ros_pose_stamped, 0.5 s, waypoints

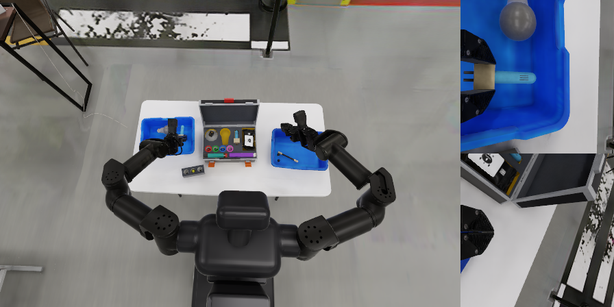R 569 -233 201, 61 37 -71, 52 -86 0, 0. L 540 344 54, 53 2 -85, 3 -100 0, 34. Camera 26 19 1330, 31 2 -95, 5 -100 0
right_pose: {position: {x: 0.5692, y: -0.2334, z: 0.2005}, orientation: {x: -0.890, y: -0.248, z: -0.369, w: 0.104}}
right_gripper: {position: 0.0000}
left_pose: {position: {x: 0.5403, y: 0.3438, z: 0.0538}, orientation: {x: -0.961, y: -0.013, z: -0.276, w: 0.004}}
left_gripper: {position: 0.0337}

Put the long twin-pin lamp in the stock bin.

right_pose: {position: {x: 0.5692, y: -0.2336, z: 0.2003}, orientation: {x: -0.889, y: -0.248, z: -0.369, w: 0.104}}
left_pose: {position: {x: 0.5398, y: 0.3442, z: 0.0360}, orientation: {x: -0.961, y: -0.013, z: -0.275, w: 0.004}}
left_gripper: {position: 0.0196}
